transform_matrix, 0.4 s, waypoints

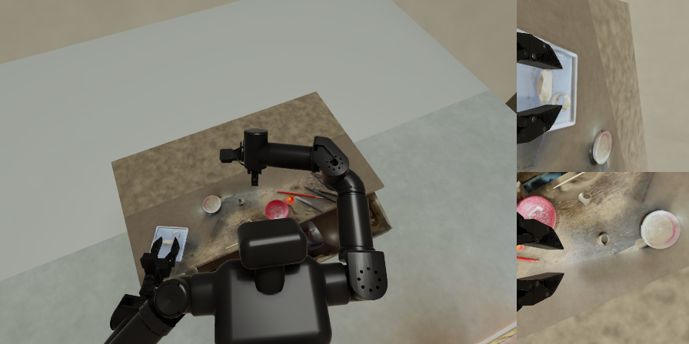R 483 11 119, 0 0 -100, 100 -8 0, 35. L 278 381 20, 90 -8 -42, -9 -100 0, 53. Camera -120 29 1254, 49 -3 -87, -7 -100 -1
right matrix: 0.085 0.996 0.003 0.483 0.996 -0.085 -0.002 0.011 -0.001 0.003 -1.000 0.119; gripper: 0.035
left matrix: 0.422 -0.090 0.902 0.278 -0.038 -0.996 -0.082 0.381 0.906 0.000 -0.424 0.020; gripper: 0.053

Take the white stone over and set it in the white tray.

right matrix: 0.025 1.000 0.003 0.479 1.000 -0.025 0.000 0.002 0.000 0.003 -1.000 0.115; gripper: 0.036
left matrix: 0.422 -0.089 0.902 0.278 -0.036 -0.996 -0.082 0.381 0.906 0.002 -0.424 0.023; gripper: 0.065
